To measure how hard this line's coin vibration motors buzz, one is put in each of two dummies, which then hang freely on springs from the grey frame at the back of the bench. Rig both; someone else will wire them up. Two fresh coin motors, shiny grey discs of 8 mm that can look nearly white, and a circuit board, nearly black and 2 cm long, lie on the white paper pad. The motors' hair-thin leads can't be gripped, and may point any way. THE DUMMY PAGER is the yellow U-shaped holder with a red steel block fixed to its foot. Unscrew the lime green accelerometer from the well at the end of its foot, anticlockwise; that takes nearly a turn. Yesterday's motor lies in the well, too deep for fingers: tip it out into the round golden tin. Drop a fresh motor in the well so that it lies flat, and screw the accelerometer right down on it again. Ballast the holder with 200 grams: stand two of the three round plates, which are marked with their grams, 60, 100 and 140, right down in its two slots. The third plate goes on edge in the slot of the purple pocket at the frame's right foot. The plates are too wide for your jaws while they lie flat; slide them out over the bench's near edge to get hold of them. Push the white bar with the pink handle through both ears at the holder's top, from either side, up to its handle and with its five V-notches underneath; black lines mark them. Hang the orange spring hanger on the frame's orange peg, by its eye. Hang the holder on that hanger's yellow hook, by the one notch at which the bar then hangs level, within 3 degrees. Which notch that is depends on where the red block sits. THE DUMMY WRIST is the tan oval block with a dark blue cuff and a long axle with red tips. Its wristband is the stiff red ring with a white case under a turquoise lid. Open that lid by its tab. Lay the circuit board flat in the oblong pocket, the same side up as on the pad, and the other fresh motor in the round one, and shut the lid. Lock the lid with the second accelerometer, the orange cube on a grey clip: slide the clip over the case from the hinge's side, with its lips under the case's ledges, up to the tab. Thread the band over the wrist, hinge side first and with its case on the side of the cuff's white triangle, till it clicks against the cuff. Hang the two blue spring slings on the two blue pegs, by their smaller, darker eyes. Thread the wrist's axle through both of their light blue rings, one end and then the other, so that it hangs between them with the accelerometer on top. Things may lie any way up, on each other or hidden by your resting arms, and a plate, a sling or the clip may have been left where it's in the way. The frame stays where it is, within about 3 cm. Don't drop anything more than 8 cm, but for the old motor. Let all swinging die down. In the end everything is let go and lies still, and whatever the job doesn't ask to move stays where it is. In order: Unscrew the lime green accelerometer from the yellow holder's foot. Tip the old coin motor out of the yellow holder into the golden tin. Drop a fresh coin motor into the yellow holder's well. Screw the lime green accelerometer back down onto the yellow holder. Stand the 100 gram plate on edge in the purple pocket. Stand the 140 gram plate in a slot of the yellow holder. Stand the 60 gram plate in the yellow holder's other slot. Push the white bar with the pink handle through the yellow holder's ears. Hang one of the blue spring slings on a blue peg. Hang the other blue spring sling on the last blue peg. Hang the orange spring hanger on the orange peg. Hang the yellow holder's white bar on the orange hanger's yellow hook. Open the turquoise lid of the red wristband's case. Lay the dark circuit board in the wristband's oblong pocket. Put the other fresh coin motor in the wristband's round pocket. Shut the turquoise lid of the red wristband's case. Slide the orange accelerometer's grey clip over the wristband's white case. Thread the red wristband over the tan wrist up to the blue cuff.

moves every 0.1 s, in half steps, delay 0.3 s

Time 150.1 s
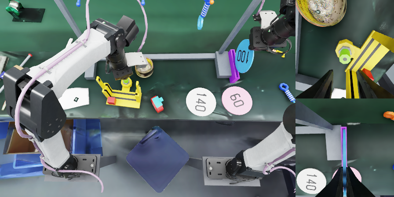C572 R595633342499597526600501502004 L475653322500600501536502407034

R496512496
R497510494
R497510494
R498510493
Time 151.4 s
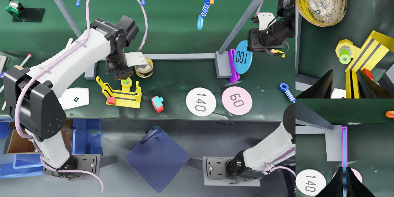C572 R594635342498597525600501502004 L475653322500600501536502407034

R501500501
R501500501
R501498501
R501498501
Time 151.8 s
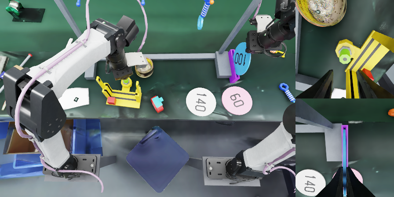C572 R594638341498597524600501502004 L475653322500600501536502407034

R501496501
R501496501
R501492501
R501490501
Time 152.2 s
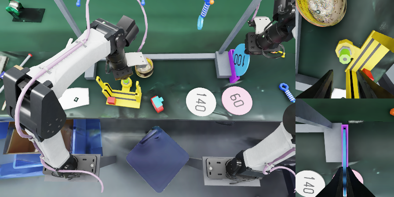C572 R594640341498597524600501503004 L475653322500600501536502407034

R500488500
R500488500
R500488500
R501488499
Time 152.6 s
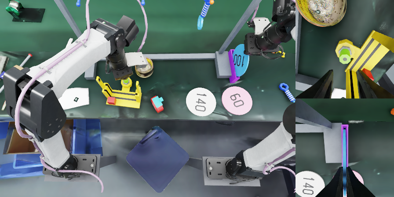C572 R594641341498597524600501503004 L475653322500600501536502407034

R501488499
R500488500
R499490501
R499494501
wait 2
R500508500
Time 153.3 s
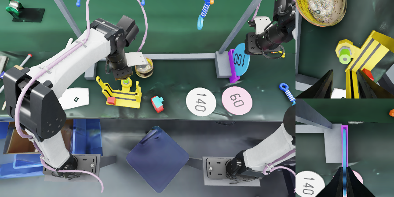C572 R594639341498597525600501503004 L475653322500600501536502407034

R500516500
R500518500
R500522500
R500522500
R500524500
R500518500
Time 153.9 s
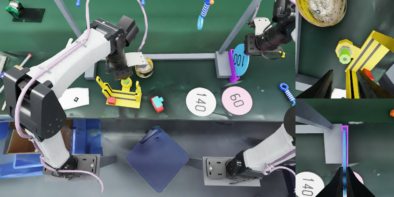C572 R594641341498597526600501503004 L475653322500600501536502407034

R500518500
R500518500
R500520500
R500518497
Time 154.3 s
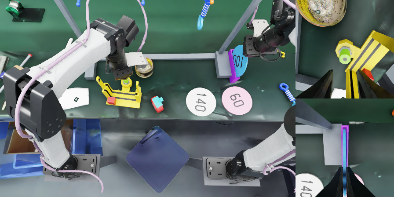C572 R594643342498596526600501503004 L475653322500600501536502407034

R500518497
R500518497
R500518500
R501518499
